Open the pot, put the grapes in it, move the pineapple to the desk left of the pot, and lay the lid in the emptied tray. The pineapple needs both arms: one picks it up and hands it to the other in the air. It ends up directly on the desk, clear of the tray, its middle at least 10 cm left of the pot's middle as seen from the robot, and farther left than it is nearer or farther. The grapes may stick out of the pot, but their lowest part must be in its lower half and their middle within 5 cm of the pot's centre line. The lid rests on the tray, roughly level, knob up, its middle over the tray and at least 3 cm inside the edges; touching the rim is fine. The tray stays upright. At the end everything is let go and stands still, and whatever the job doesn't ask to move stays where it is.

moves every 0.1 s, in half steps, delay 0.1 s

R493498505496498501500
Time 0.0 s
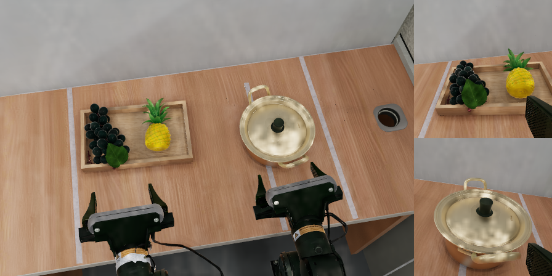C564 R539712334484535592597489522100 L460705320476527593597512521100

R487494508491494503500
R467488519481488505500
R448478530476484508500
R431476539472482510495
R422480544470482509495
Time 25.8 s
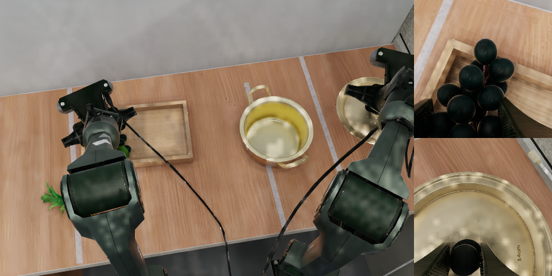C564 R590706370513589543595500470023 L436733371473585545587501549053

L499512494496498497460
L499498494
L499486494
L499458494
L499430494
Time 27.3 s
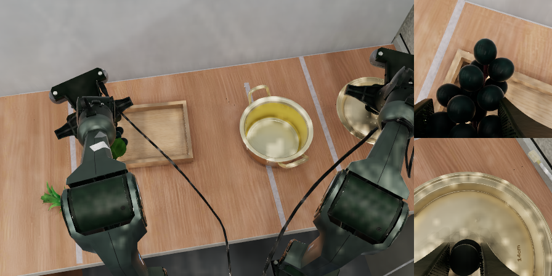C564 R590706370513589543595500470023 L436722370474586543587501550053

L502494500
hold
hold
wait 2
L516498501501496496490
L532496501499494492490
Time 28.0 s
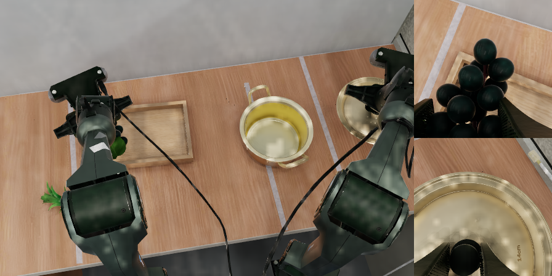C564 R590706370513589543595500470023 L436722370474586543586501550052

L559492500496488485490
L577488499495484481490
L584488498493482479490
L586488494493480479490
L588488492491480478490
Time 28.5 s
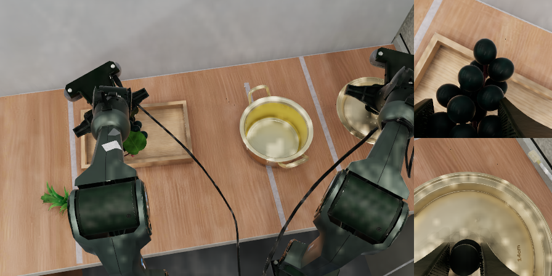C564 R590706370513589543595500470023 L450719370480590538581493558052

L591486491491480478490
L566490493495484483490
L566490491493484483490
L573488490493482483490
L587486488491480480490
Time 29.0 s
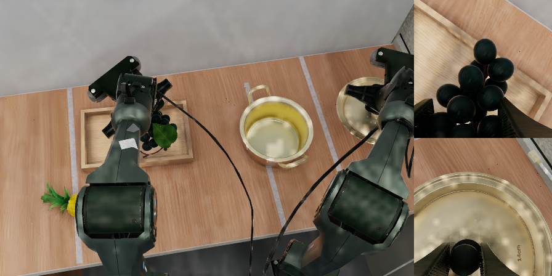C564 R590706370513589543595500470023 L465716369487594533572487568052

L566492491492484485490
L566492491492484485490
L573492490490484484490
L587490490489480482490
L566498491490484486490
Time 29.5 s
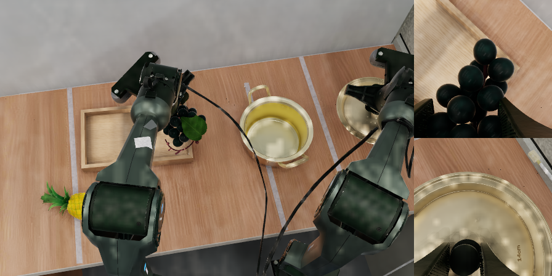C564 R590706370513589543595500470023 L480711368494596529563481576052

L566502491488484486490
L572500492488484484490
L586498492487482482490
L566502493490484486490
L566502493488484486490
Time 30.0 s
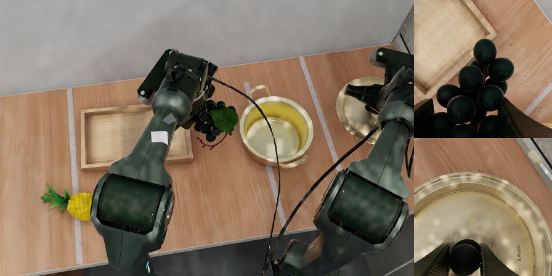C564 R590706370513589543595500470023 L494709368502597524552478583052

L572504494488482486490
L586502494486480484490
L568504495490486488490
L568506495490484486490
L574508496488482486490
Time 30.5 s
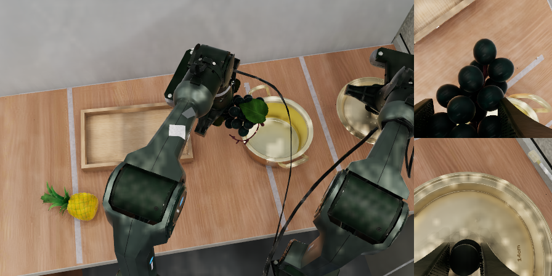C564 R590706370513589543595500470023 L508707368509597521541477588052

L586506494488480484490
L568508493490484488490
L568510493488484488490
L574514494488482488490
L586514494486480486490
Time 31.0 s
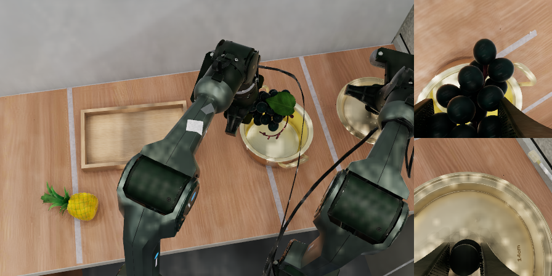C564 R590706370513589543595500470023 L523707369517597518528478593052

L583534491484480487490
L572554492481482491490
L543576495480488499490
L520582501485492504490
L505576505489496506490
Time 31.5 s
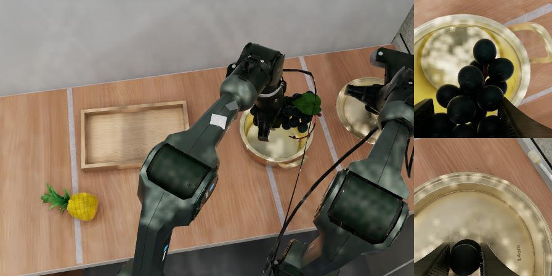C564 R590706370513589543595500470023 L534716367520598510517487598052

L502552502493498503490
L500548500493498503490
L498546498
L498546498
L498544498
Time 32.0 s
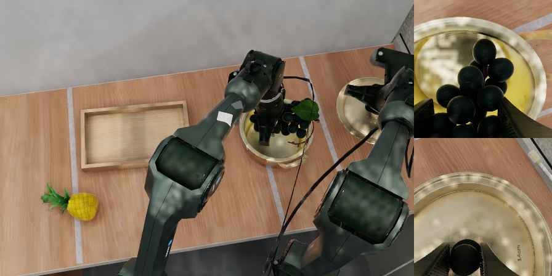C564 R590706370513589543595500470023 L535723368518598507516490598052

L498538498
L498534498495500503490
L498534498
L498534498
L498532498
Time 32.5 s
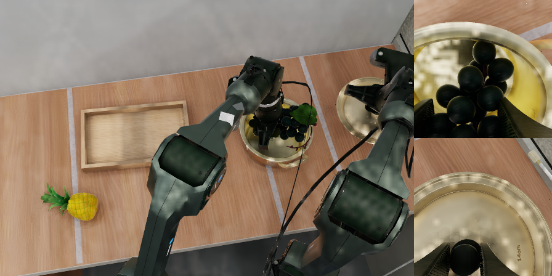C564 R590706370513589543595500470023 L535727368518598506516491598052

L496526497
L496522497
L496518497
L499518496
L499518496
L499518496
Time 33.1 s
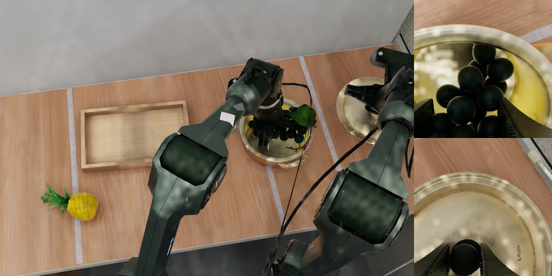C564 R590706370513589543595500470023 L535729368517598506516491598052

L496514497
L498508498
hold
hold
L500502498500500500518
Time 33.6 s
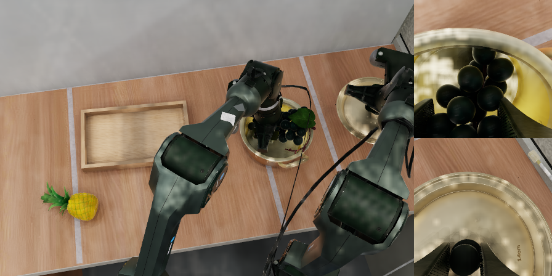C564 R590706370513589543595500470023 L534730368517598506516492598052

L500502500500500500518
L500502500500500500515
hold
hold
hold
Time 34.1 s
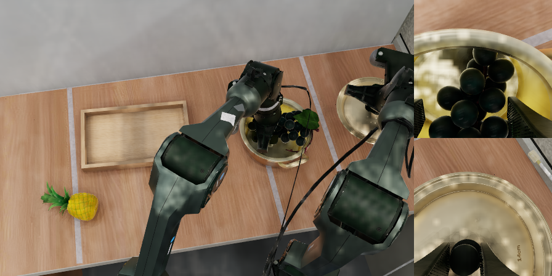C564 R590706370513589543595500470023 L534731368517598506516491598069

hold
L496486499
L492470497502500498500
R488494502 L485444495
R477486504498496502490 L477418494504502499500
R475484502 L475420492504502499500
R453476504496490501490 L457430491506506501500
R435468503495484503490 L441444490506510503500
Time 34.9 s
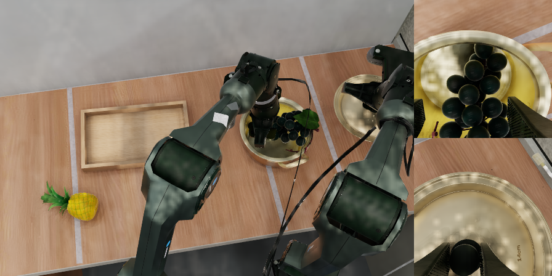C564 R587704371512589544596501472023 L531720367519598508517488598069

R426464504495482503490 L431454489505512507500
R421464501495482503490 L419468485505512509500
R415466500493482503490 L414478482504514511500
R411468500493480503490 L406484482506516513500
R438478498493486503490 L429488488504514511500
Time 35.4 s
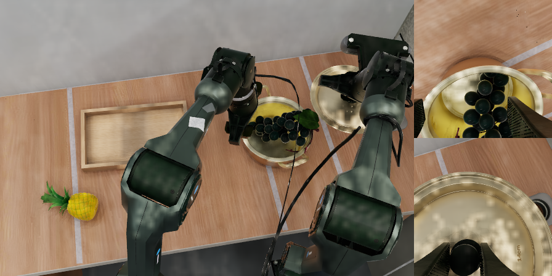C564 R571697373504590543599502486023 L517714365517598510525486596069

R436484496493486503490 L429486486506514511500
R428486494493484503490 L421486485506514513500
R414484494491480503490 L410486481506514513500
R436488494494484501490 L429488488506510511500
R436494494494486501490 L429488486506512511500
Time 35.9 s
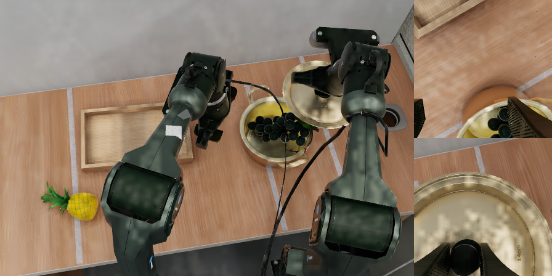C564 R558694373498591541600504497023 L504713362512599511533486593069

R428498492494484501490 L421488485506512513500
R414500492494480501490 L412486481508516513500
R436498494494486501490 L429488488506510511500
R436502494494486501490 L431488489508512511505
R430508493494484501490 L425488490510512514505
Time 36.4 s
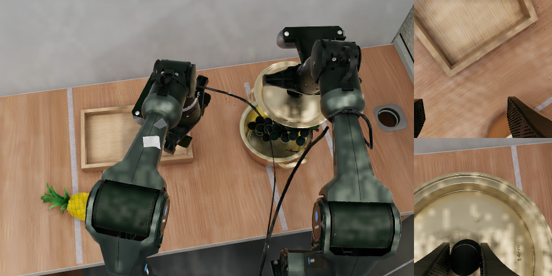C564 R543693373491592539599505509023 L489712358507599512541486590071

R416514492492480501490 L413486486512514516500
R436514494492486499490 L430486493510510514500
R436520494492486499490 L428486492510510514500
R432522495492484499490 L422486491510510514500
R418526495494482499490 L411486487510512516500
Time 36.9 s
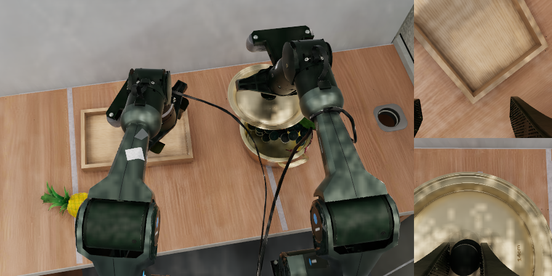C564 R528695371486593535597507521023 L475710355502599516548485586073

R438520498496486499490 L431488491508510513500
R437522500498488498490 L431488491510510516500
R433526499498486498490 L423486489509510518500
R419532497496482497490 L411484487511512520500
R439526498496486497490 L430486493510510516500
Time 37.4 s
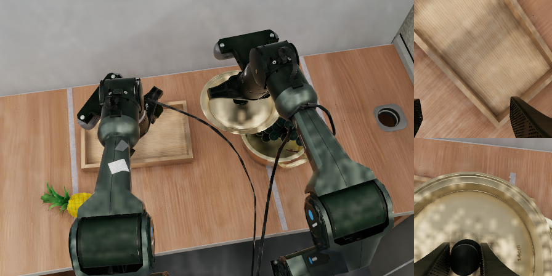C564 R515698370482593532595507531023 L462709353496598520554485583073

R438526498498488498490 L430486493510510516500
R431526501500486498490 L422486491509510518500
R417530501502484498490 L411484489509512520500
R437524500500488498490 L431484491507510517500
R437526500502488498490 L431484491507510517500
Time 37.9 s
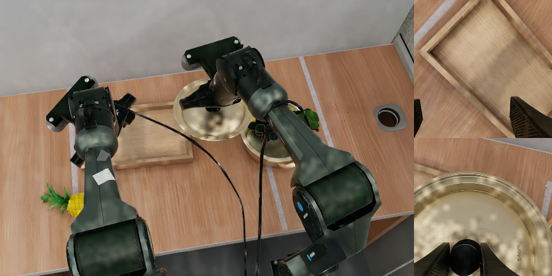C564 R499704369479593529590507542023 L446708350488596526560486578073

R433528501502486498490 L423484489509510520500
R419532501505484497490 L411484489509512522500
R437526502504488499490 L432486493507508517500
R437526502504488499490 L433484491507508519505
R431530503506486499490 L425484488507508519505
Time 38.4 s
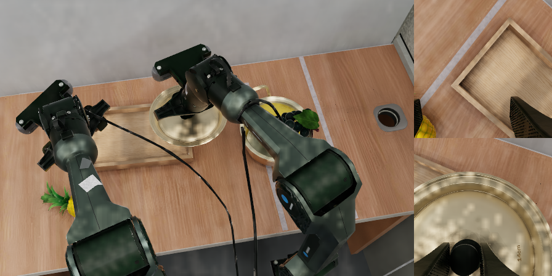C564 R487709369477593529586506551023 L433707348481593530566489575075

R418534503507484497490 L411484485506510523500
R437528502506488499490 L431486491505508519500
R439528504506488499490 L437486492505506517500
R433530503508488499490 L433488489505506517500
R418536503510484500490 L423488485505506519500
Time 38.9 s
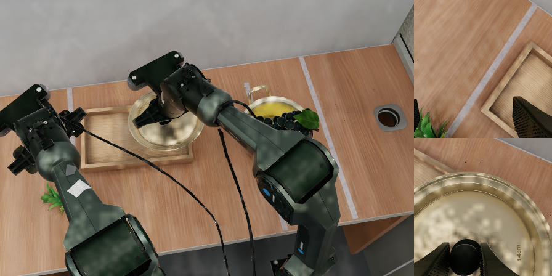C564 R474715369474592530581503559023 L419705345472590534570495571078

R437528500508488499490 L441490490504504515500
R441532500506488501490 L456492495504504513500
R445534501506490501490 L466492498503502509500
R443536501508490501490 L470490499503502509500
R456530499506492499490 L476492498503502507500
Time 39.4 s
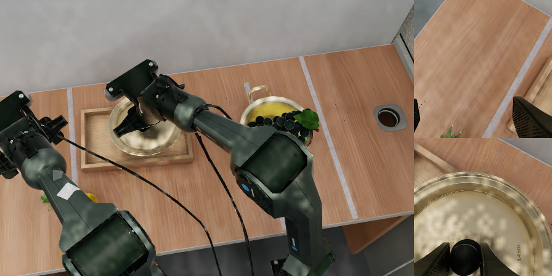C564 R462722369471590532575501566023 L410705342467587535573500569078

R470528499504494499490 L483490503503500505500
R480528501 L489490506
R486528502 L491490507
R488528500 L493490505
R490526496502498498490 L493490505
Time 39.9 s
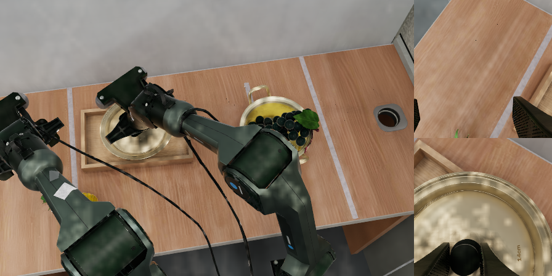C564 R458727370470589533574500567023 L408705342466587536573500568078

R493524495 L495492503
R495524495 L495494503
R497526495 L498496502
R499528494
R499524494
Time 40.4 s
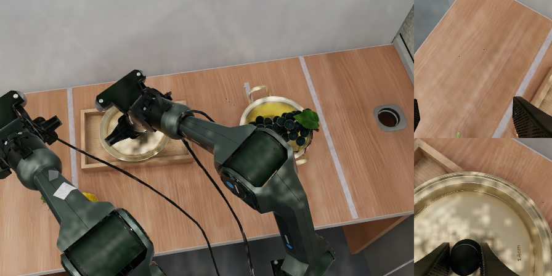C564 R457730370469589534574500568023 L408704343465586537573500568078

R499518494
R499514494
R501514492
R501514492
R501514492
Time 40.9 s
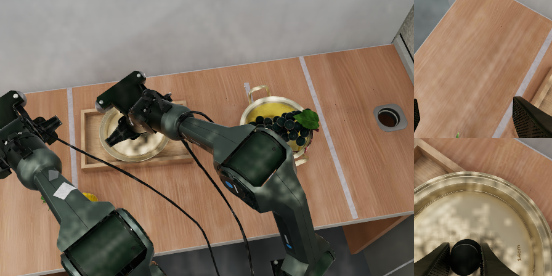C564 R457730370469589534574499568023 L408704343465586537573500569078

R501512494
R501512494
R503512494
R503510494
R503510494
R503510494
R503510494
R503508496
R503508496
R503508496
R503506496498500500528
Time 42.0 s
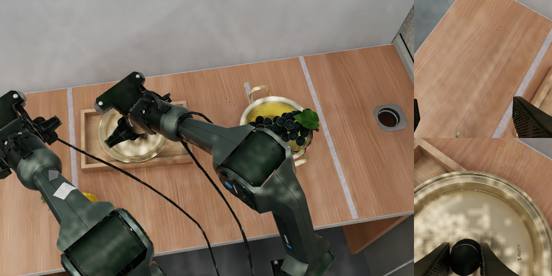C564 R457731370469589535573499568023 L408704343465586537573500569078

R503506496498500500528
R502502498498500500523
R499484508
R500486510
R501486508
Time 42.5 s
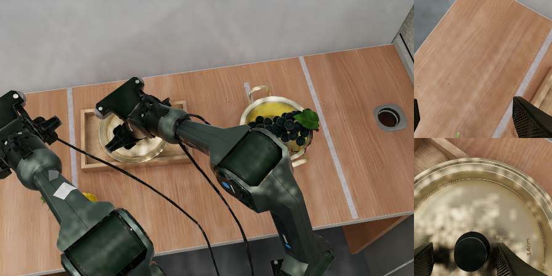C564 R457734368471590532573499568049 L408704343465586537573500569078

R501486508
R503476505
R506466501
R510438491504500503510
R512412486506498503510
